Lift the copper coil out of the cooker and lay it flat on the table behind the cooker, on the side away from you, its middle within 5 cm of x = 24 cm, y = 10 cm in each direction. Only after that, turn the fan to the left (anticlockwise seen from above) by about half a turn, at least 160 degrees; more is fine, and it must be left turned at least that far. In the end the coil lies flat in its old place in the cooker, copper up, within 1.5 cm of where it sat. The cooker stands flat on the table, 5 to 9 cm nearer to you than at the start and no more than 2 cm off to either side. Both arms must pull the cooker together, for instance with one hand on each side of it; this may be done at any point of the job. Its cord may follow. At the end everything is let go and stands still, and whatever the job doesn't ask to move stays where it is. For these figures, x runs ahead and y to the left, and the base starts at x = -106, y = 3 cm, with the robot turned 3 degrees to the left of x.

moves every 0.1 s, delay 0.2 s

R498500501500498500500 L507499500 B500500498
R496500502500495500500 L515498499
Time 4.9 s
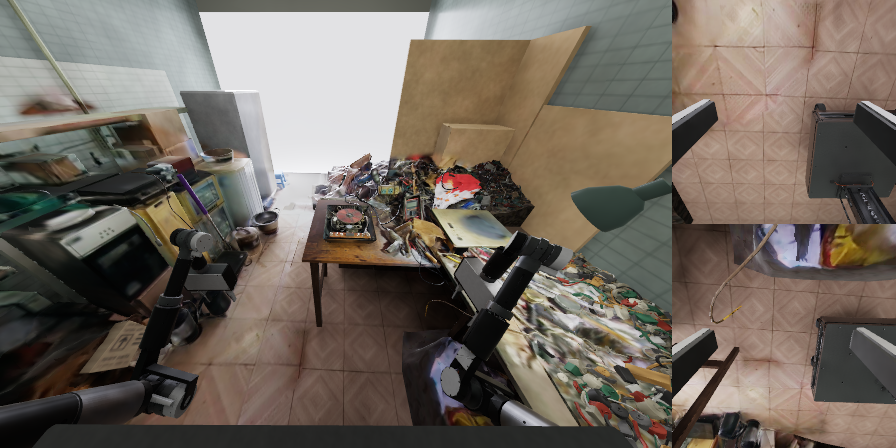C536 R603646332501600502503502400081e572638283 L396660349502600500600498500082e390643283 E500536

R492500505500490500500 L529497500
R489500507500486501500e511503501 L541496501
R486500510500481501495e513503502 L555494502500500500495
R485500512500478500495 L565492503500500501495
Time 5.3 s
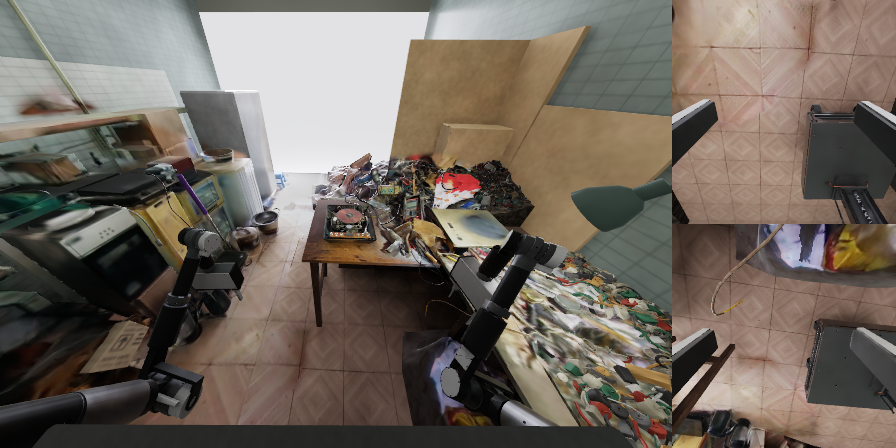C536 R600646334500600502516502401081e573638283 L407659350503600501600497500082e397642284 E500536

R482500513499475500495 L569491503499501501495
R479500515499471500500 L571491502
R479499516500471500500 L570491502500501500495
R479499516500471500500 L570491502e530485513
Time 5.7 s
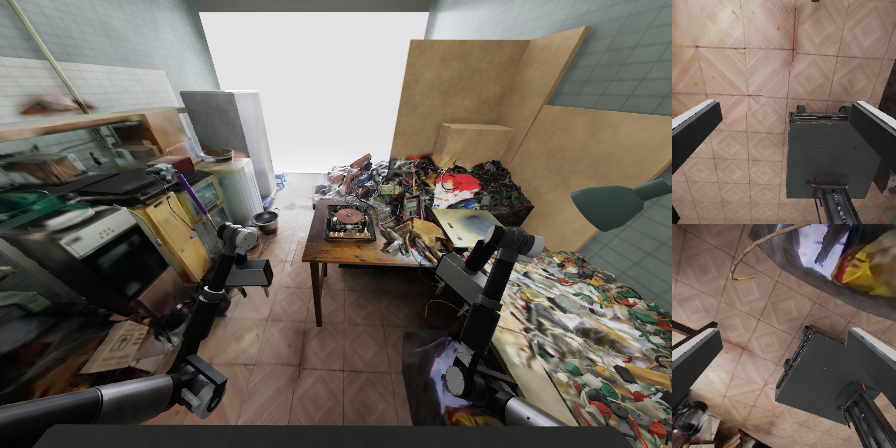C536 R591647341500600501557501418074e576638285 L438655352502600500600498501075e414638289 E500536

R478500516500471500493 L569491502499500501495e525482516
R479500515500471500493 L567490503
R479500515499471500495e510496510 L569490503500501501495
R479499516499471500500e510495511 L569491502e529474515
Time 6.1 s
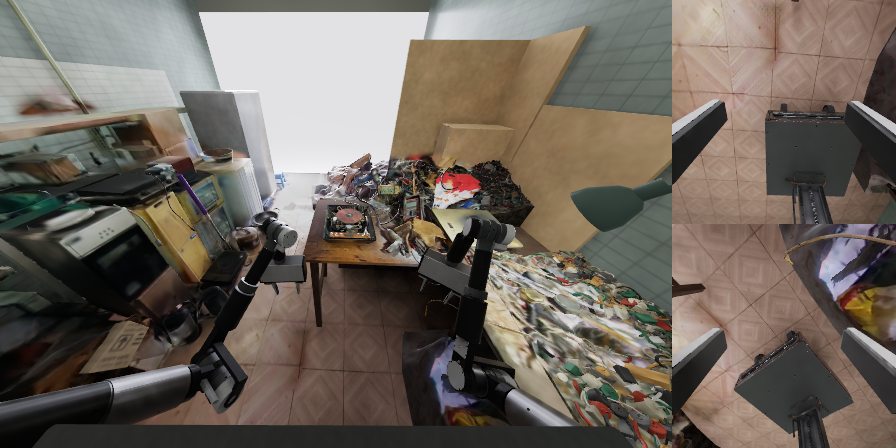C536 R582647348500600501587501451067e578637288 L468652353501600499600499502069e428630295 E500536

R481499514500473500500 L568490501500500501495e516468525
R483499512500477500500 L564489503
R486500510500481500495 L554490504
R489499508500485500495 L544491503e502459530
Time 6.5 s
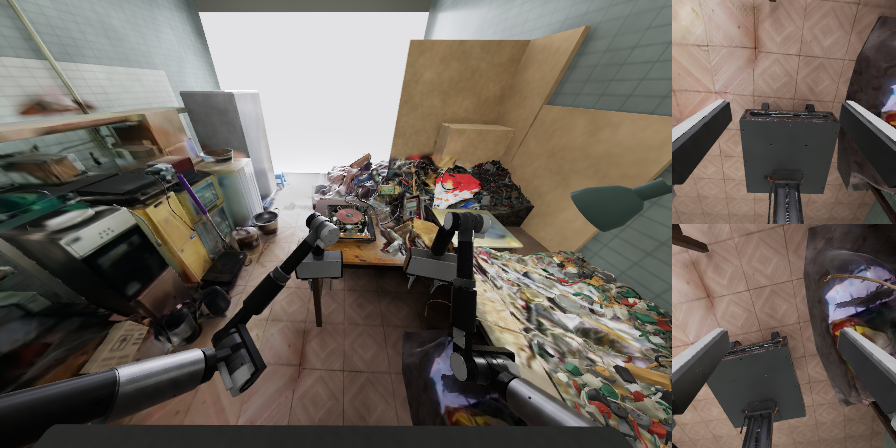C536 R575647354500600500599500484066e580635291 L494649355502600499600498503064e436619303 E500536

R493499505500490500500 L528494502e500467523
R495499503500493500500 L515495501
R497499501499496500500 L507497500
Le499495504
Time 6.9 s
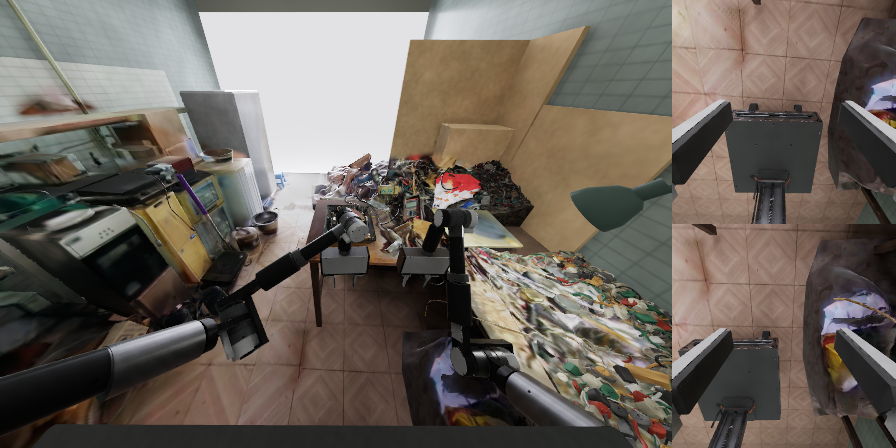C536 R571647357500600501600500501061e581634293 L508647356501600500600499503064e438607312 E500536

hold
hold
hold
hold
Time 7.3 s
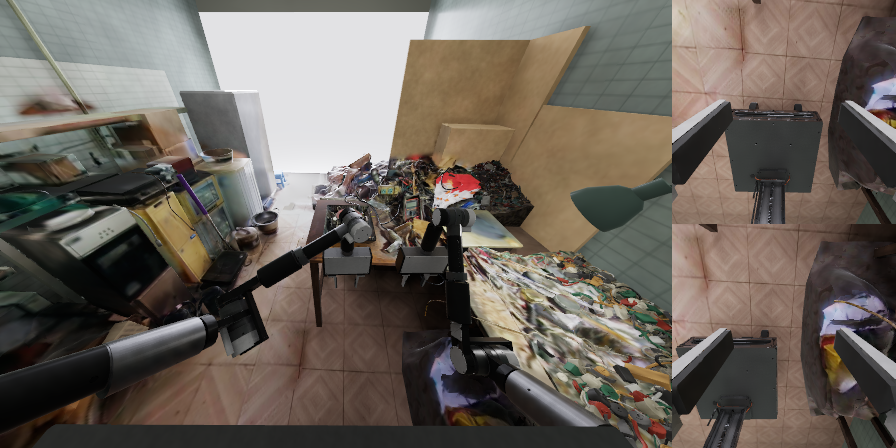C536 R571647357500600500600500502061e581633294 L510646355502600499600498502064e438605313 E500536

R500493500e500494499 L500493500e500492500
R500486500e500487499 L499486500e500486500
R499484500e501482497 L500484500e500482498
R500483499e501481497 L500483499e500481498
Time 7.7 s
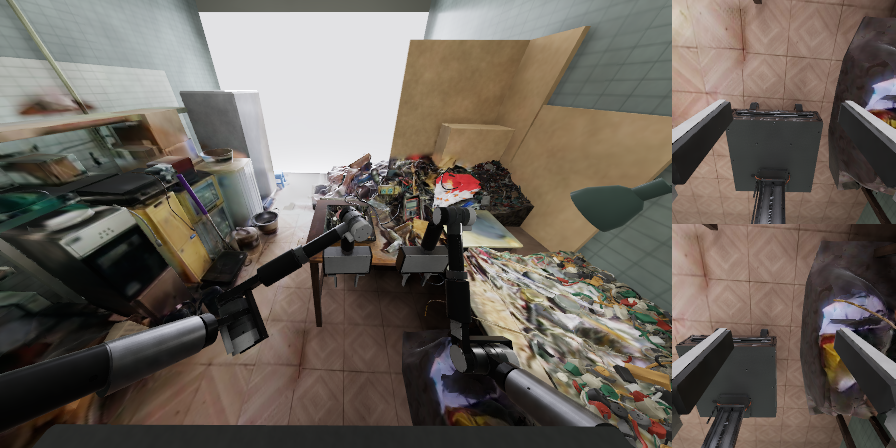C536 R571645357500600500600500502061e581631295 L509644356501600500600499503064e438603313 E500536

R500490499e500490498 L499490500e500489499
R500498501e500495497 L500498501e500495498
Re501496496 Le500497498
Re501497496 Le500497498
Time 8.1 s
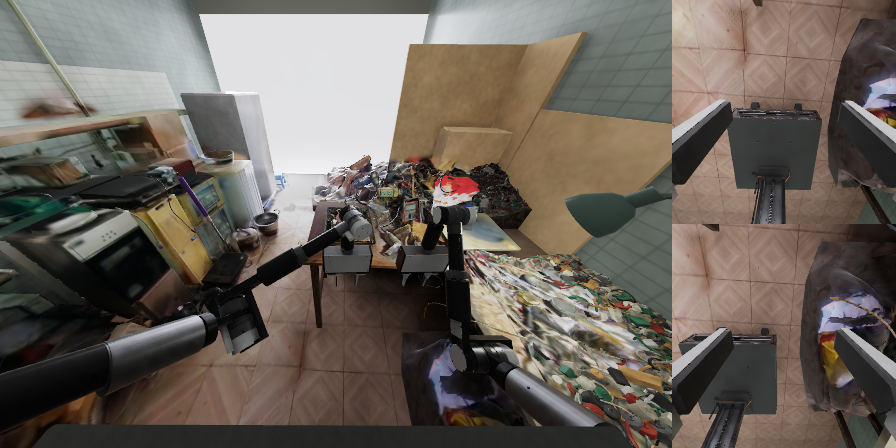C536 R573646356500600500600500502061e583633294 L511645354501600500600499503064e440604312 E500536

Re501497496 Le500497498
Re501496496
Re501497496
Re501497496
Re501497496
B505501500
B510502500
B514503500
B518504499
B519505499
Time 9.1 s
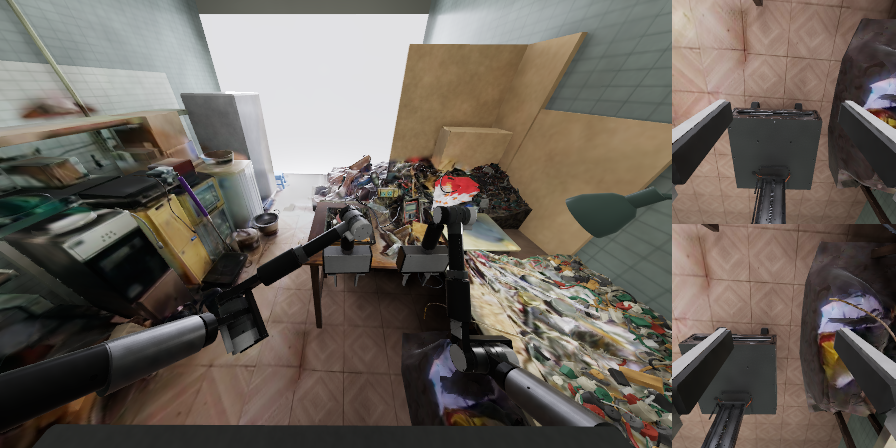C536 R573646357500600500600500502061e582633295 L511645355501600500600499503064e440604313 E500536

B519505499
B519505499
B519505499
B519505499
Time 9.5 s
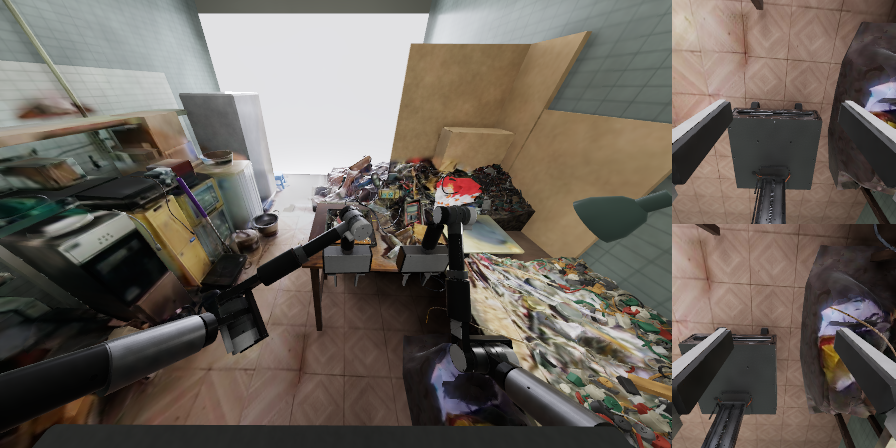C536 R573647362500600500600500502061e582634299 L511646360501600500600499503064e440605318 E500536

B519505499
B520506499
B520506499
B520506499
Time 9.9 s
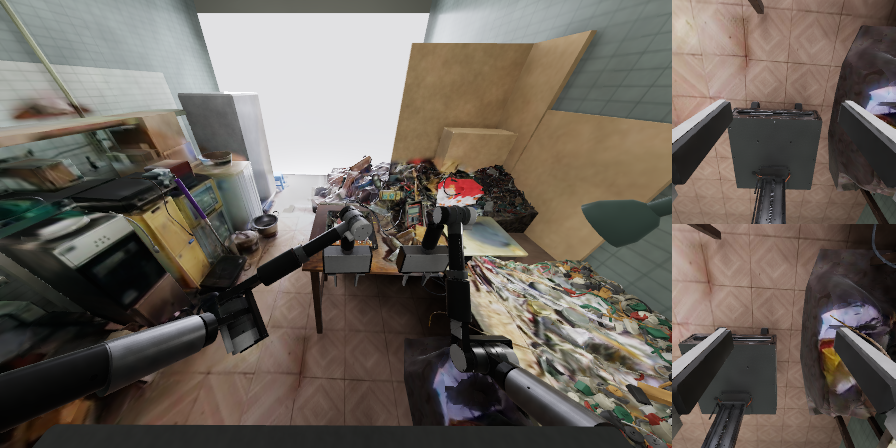C536 R573642354500600500600500502061e582629292 L511642353501600500600499502064e440601311 E500536

B520505499
B519505499
B519505499
B519505499
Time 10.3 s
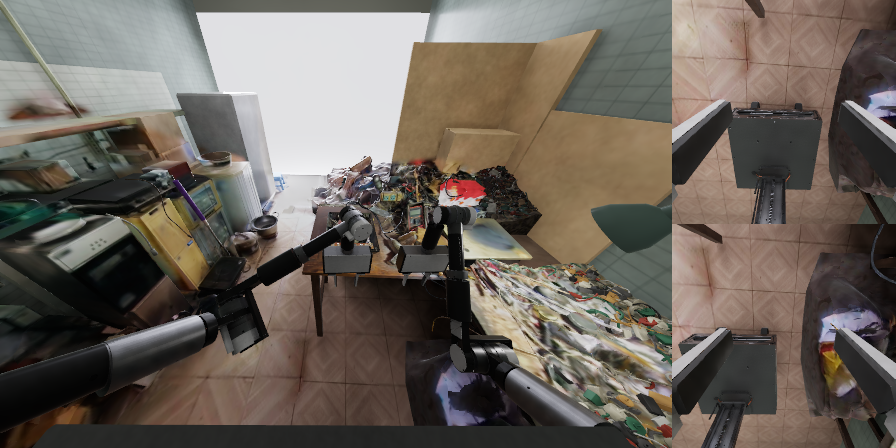C536 R570652356500600500600500502061e579639294 L508651354501600500600499503064e437610312 E500536

B519505499
B519505499
B519505498
B519505499
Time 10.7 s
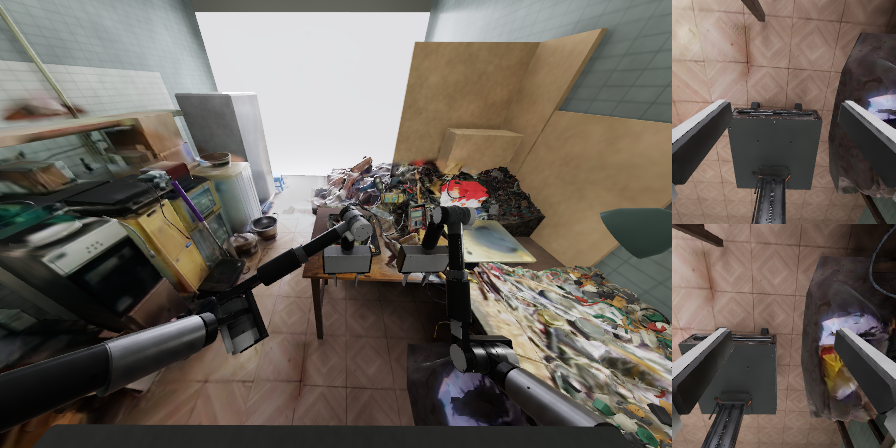C536 R572645359500600500600500503061e582632297 L510644357501600500600499503064e439603314 E500536

B519506499
B519506499
B520506499
B520505499
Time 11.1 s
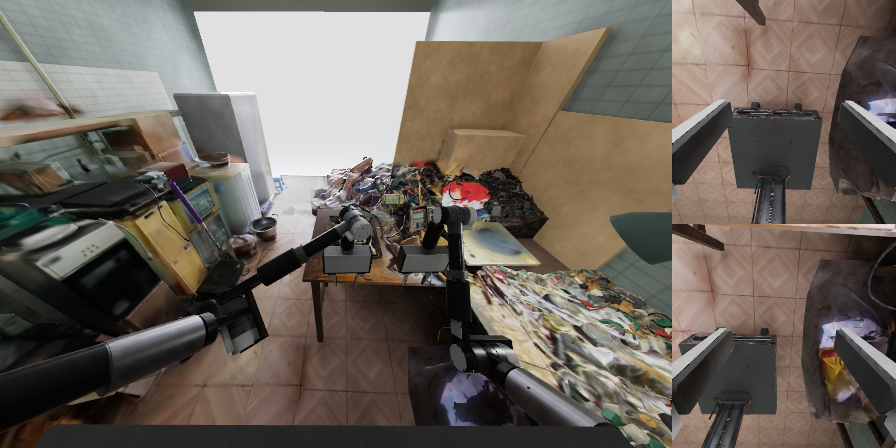C536 R574647360500600500600500502061e583634298 L512646359501600500600499502064e441605317 E500536

B520505499
B519505499
B519505498
B519505499
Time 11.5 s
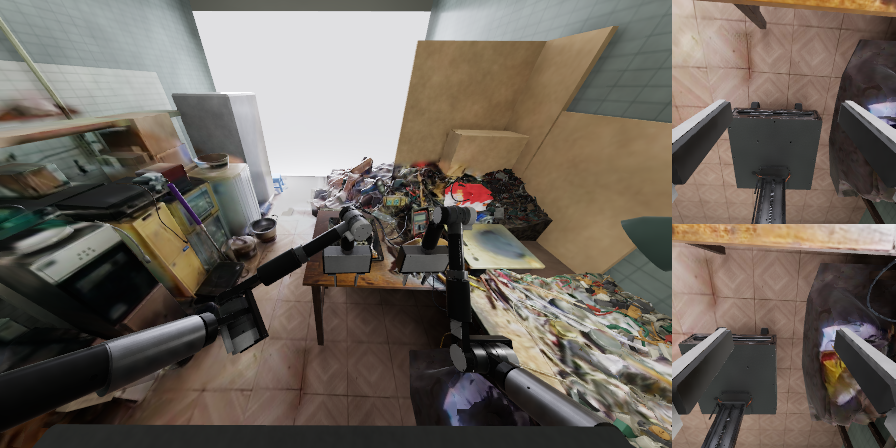C536 R571647359500600500600500502061e580634296 L509646357501600500600499502064e437605315 E500536

B519505499
B519505499
B519505499
B520506499
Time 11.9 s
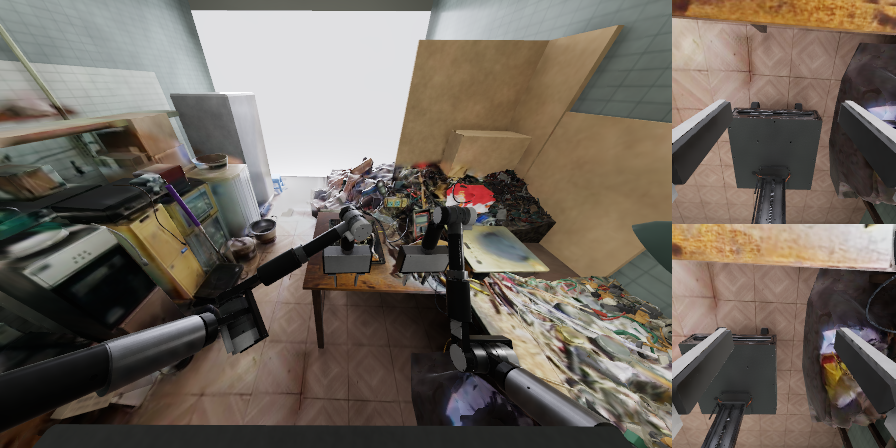C536 R572646357500600500600500503061e582633295 L510645355501600500600499503064e440604312 E500536

B520506499
B520506498
B519505499
B519505499
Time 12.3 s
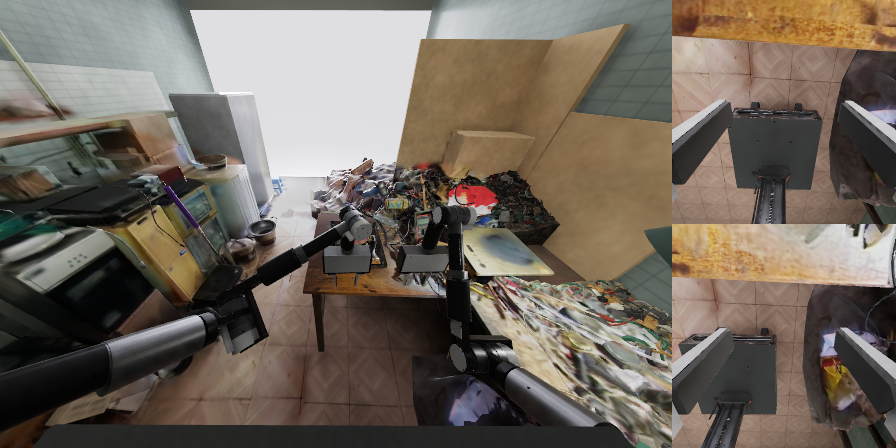C536 R570648358500600500600500502061e580635296 L508648356501600500600499502064e437606314 E500536

B519505499
B519505499
B519505499
B519505499
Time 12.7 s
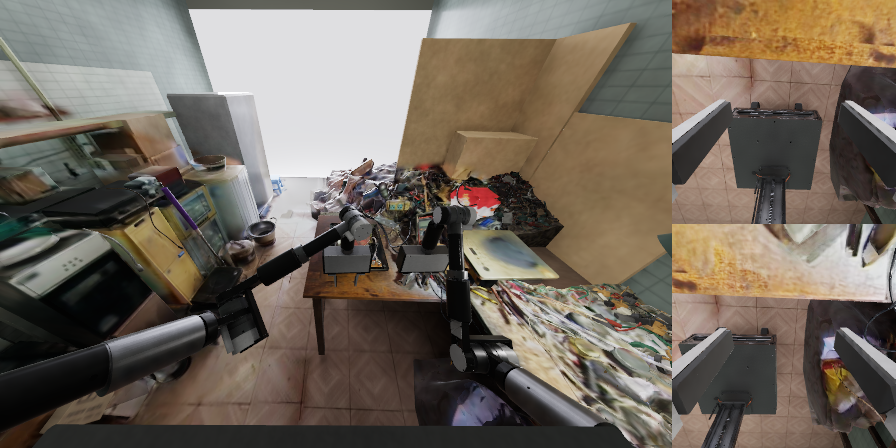C537 R571648357500600500600500503061e581635295 L509647354501600500600499503064e439606312 E500536

B519505498
B519505498
B520506499
B520506499
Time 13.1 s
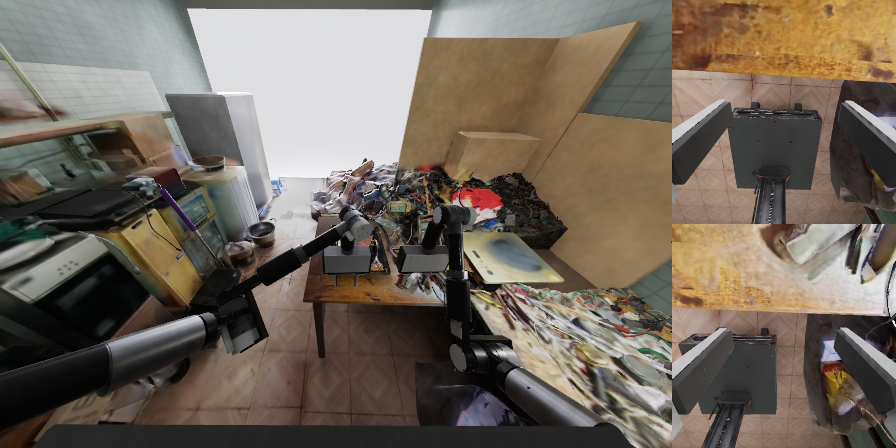C536 R574645357500600500600500501061e582632295 L512645356501600500600499502064e440604315 E500536

B520506499
B519505499
B519505499
B519505499
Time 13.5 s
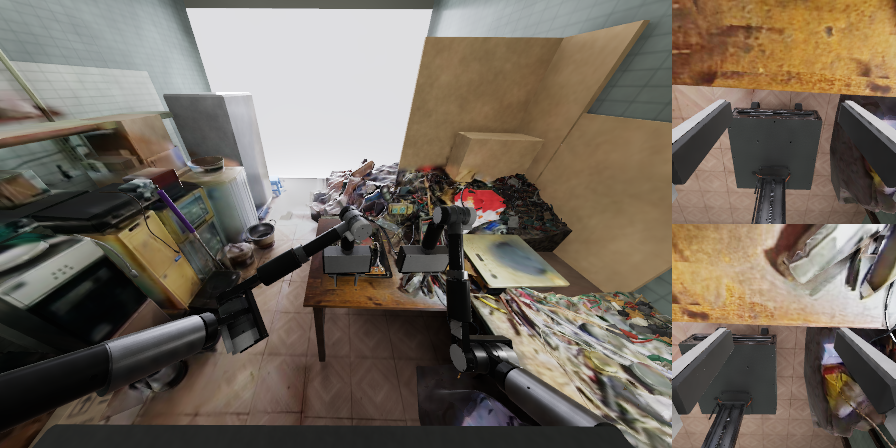C537 R574653356500600500600500502061e583640294 L512652355501600500600499502064e441611313 E500536

B519505499
B519505499
B519505499
B519505499
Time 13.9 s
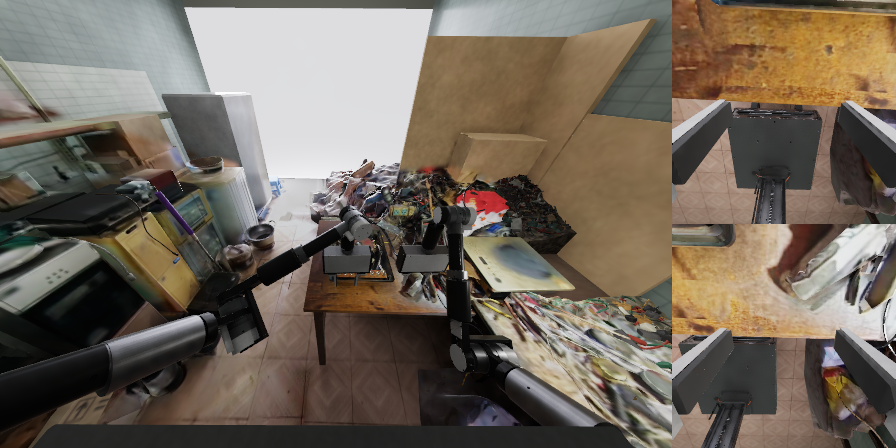C536 R572643356500600500600500502061e581630294 L510643355501600500600499502064e439601313 E500536

B519506499
B520506498
B520506498
B520505499
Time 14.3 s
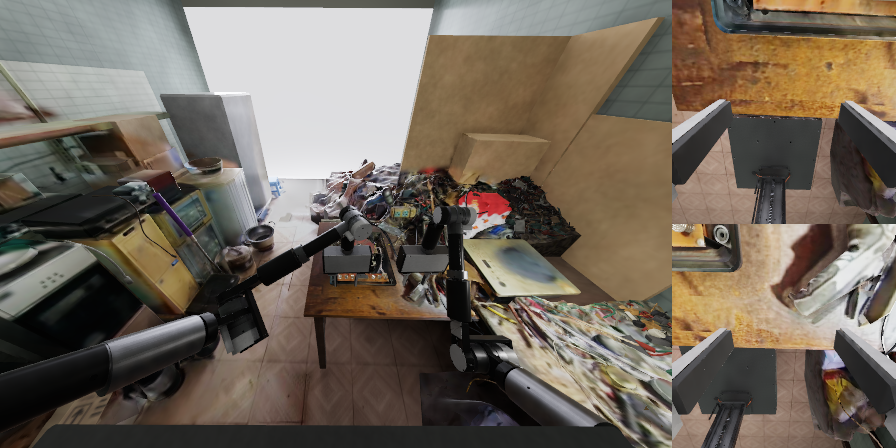C536 R573647357500600500600500503061e583634295 L511647355501600500600499503064e440606312 E500536

B519505499
B519505499
B519505499
B519505499
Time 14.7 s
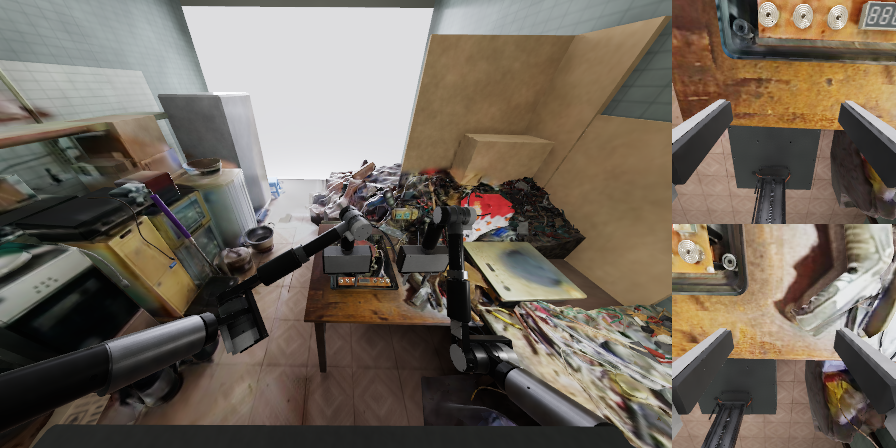C536 R572646358500600500600500503061e581633296 L510645356501600500600499503064e439604314 E500536

B519505499
B519505499
B519506499
B520506499
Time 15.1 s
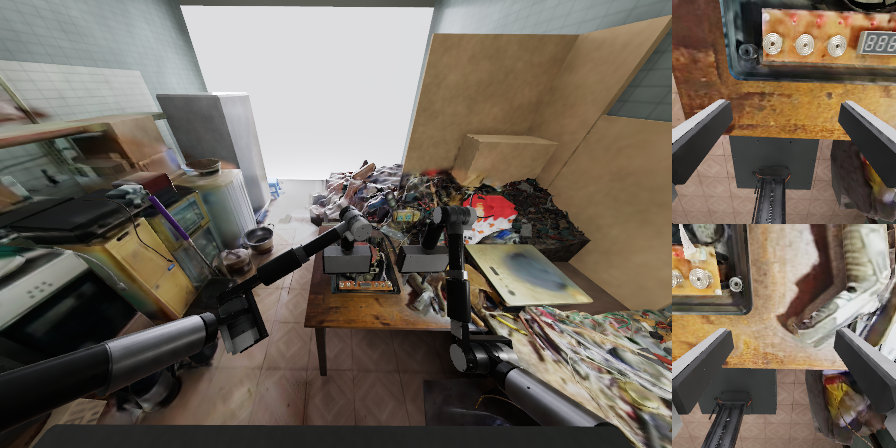C535 R574646362500600500600500502061e583633300 L512646360501600500600499503064e440604318 E500536

B520506498
B520505499
B519505499
B519505499
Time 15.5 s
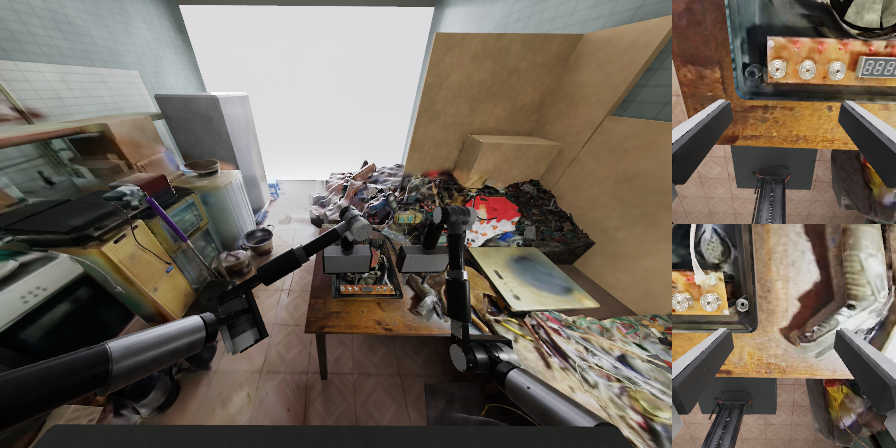C536 R573647358500600500600500502061e582634295 L511646356501600500600499502064e439605314 E500536

B519505499
B519505499
B519505499
B519505499
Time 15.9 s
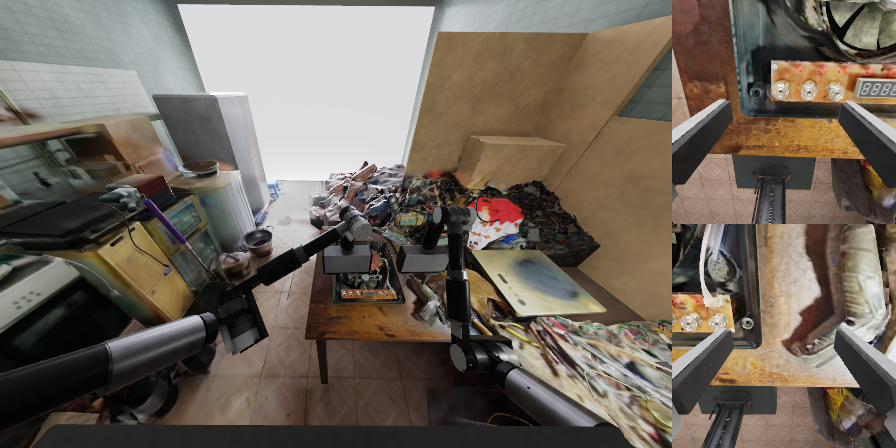C536 R573644357500600500600500502061e583631295 L511644356501600500600499503064e440603313 E500536

B519506499
B519506499
B520506498
B520505498
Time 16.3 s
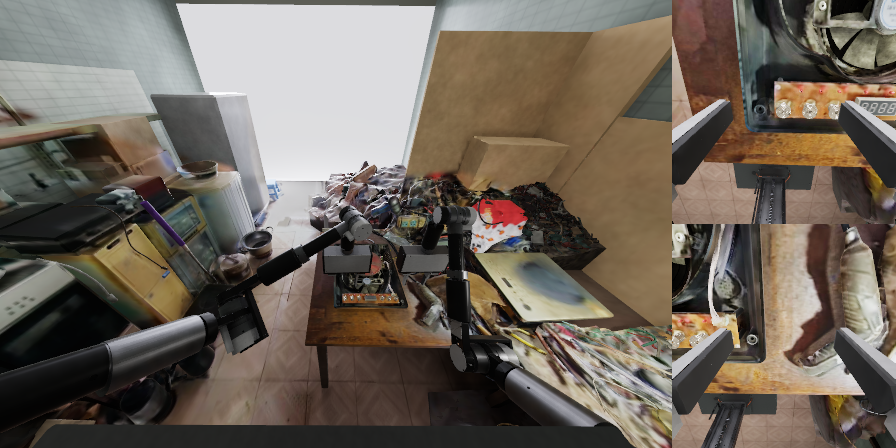C537 R571648356500600500600500502061e580635294 L509648355501600500600499502064e438607313 E500536

B520505499
B519505499
B519505499
B519505499
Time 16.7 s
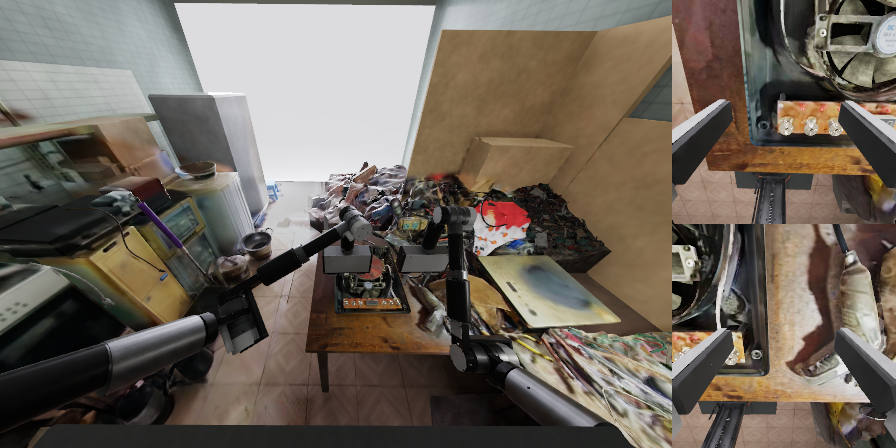C536 R577644357500600500600500502061e586631295 L515643356501600500600499503064e444602314 E500536

B519505499
B519505499
B519506499
B519506499
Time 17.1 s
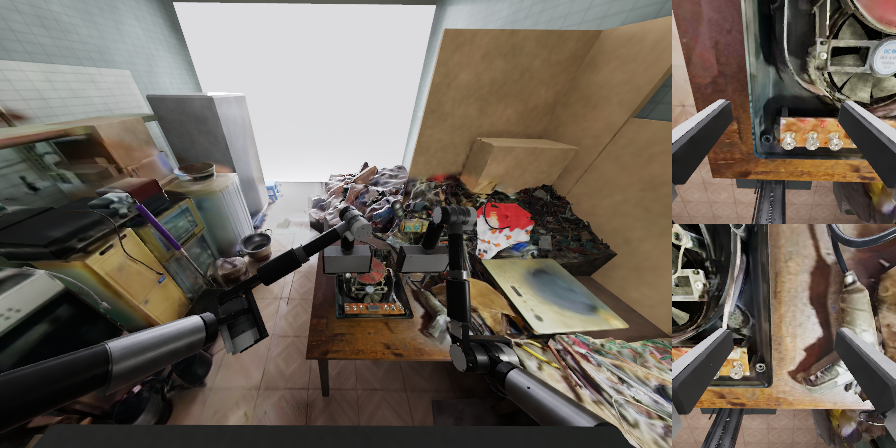C536 R572646358500600500600500503061e582633296 L510645357501600500600499503064e439604314 E500536

B519506499
B520505499
B520505499
B520505499
